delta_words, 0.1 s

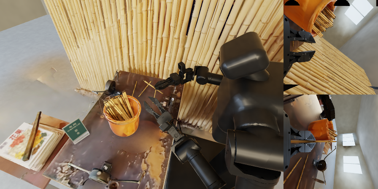R 107 671 718, -91 21 -35, -34 6 94, 8. L 38 613 541, -64 -21 74, 69 -58 43, 31. Camera 840, 0 72 69, 100 0 0

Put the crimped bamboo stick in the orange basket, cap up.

R right 2 up 16 near 6 tipnear 5 cw 2 tipright 4 close 8 L right 12 up 5 away 32 tipnear 1 cw 6 tipright 7 close 1
